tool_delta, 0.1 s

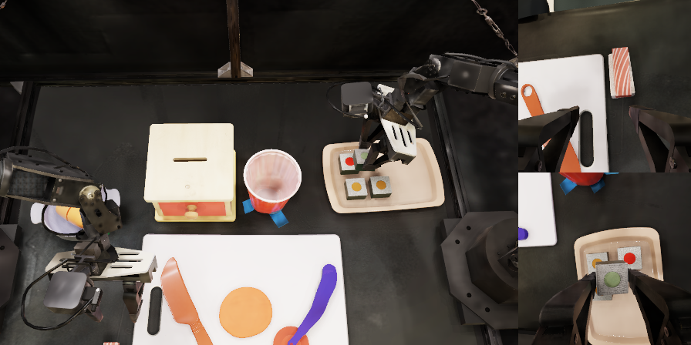R 204 778 416, -38 91 -19, -2 19 98, 36. L -204 770 134, 7 77 -63, -99 12 4, 49. Camera 866, 2 90 44, 100 -2 0

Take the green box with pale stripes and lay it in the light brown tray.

R463528505482494486486 L494533527496530484501
